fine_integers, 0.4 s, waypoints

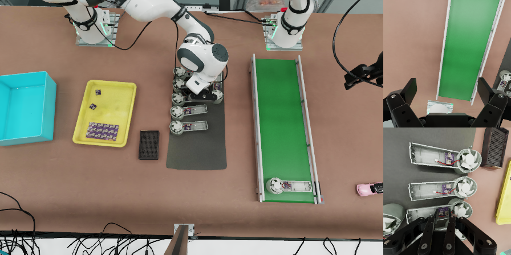R 391 13 44, 4 -29 -95, 10 -95 30, 31. L 551 508 466, -4 5 -100, 12 -99 -6, 88. Camera 885 23 1039, -32 0 -95, -2 100 1
39106,1300,4444,28362,1569,295,3097,55094,50822,46589,-30781,-1934,641,8834

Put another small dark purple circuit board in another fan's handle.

38974,955,8940,28379,1609,277,3116,55094,50821,46595,-30782,-1935,639,8860
